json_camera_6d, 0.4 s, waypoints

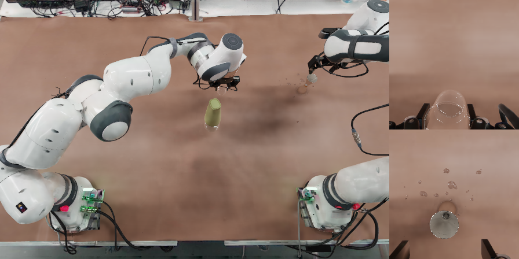R 554 -252 1016, 1 34 94, 100 -1 0, 83. L 131 -197 1094, 1 26 97, 100 -1 -1, 47. Camera 1043, 0 -34 -94
{"right": {"position": [0.554, -0.252, 1.016], "rotation": [-0.013, -0.939, 0.343, 1.000, -0.015, -0.002], "gripper": 0.083}, "left": {"position": [0.131, -0.197, 1.094], "rotation": [-0.011, -0.965, 0.260, 1.000, -0.014, -0.008], "gripper": 0.047}}

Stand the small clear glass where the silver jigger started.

{"right": {"position": [0.552, -0.252, 1.016], "rotation": [-0.014, -0.939, 0.342, 1.000, -0.016, -0.001], "gripper": 0.083}, "left": {"position": [0.125, -0.192, 1.084], "rotation": [-0.011, -0.960, 0.279, 1.000, -0.010, 0.005], "gripper": 0.006}}
